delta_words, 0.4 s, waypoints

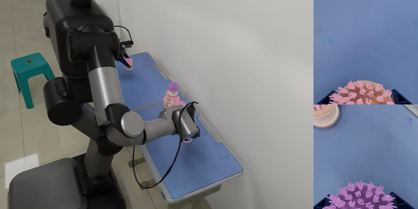R 143 899 810, 19 82 55, 94 1 -33, 51. L -185 880 1411, 58 82 -2, -4 0 -100, 51. Camera 997, 0 66 75, 100 0 0

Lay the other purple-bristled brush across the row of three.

R left 2 up 19 away 5 tipaway 0 close 13 L right 0 tipaway 0 close 13
